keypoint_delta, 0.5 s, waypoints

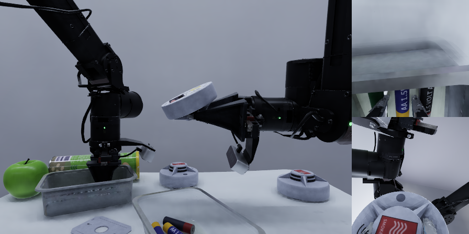R 39 8 390, -99 -3 12, -12 20 -97, 44. L -147 162 447, -2 100 -2, 27 -1 -96, 20. Camera 183, 0 4 100, 100 2 0

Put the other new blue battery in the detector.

R500499501495508457505491542 L501504501494501518505501479
